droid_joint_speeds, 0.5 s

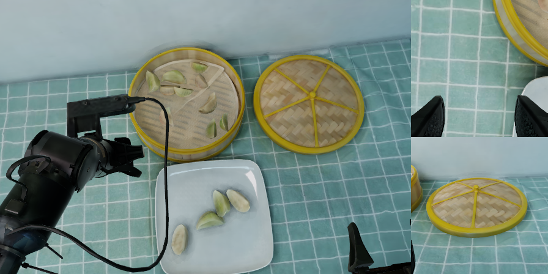R joints -1 -1 3 -9 16 10, 181 -295 168, 97 -2 -22, -2 -100 -1, 99. L joints -24 97 -79 5 56 -27, 369 149 170, 33 -1 -94, 1 -100 1, 48. Camera 149 8 773, 36 -5 -93, -14 -99 0

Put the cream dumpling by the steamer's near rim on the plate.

[0.00, 0.00, 0.00, 0.00, 0.00, 0.00, 0.00, -0.09, 0.44, -0.55, 0.06, 0.15, -0.17, 0.53]
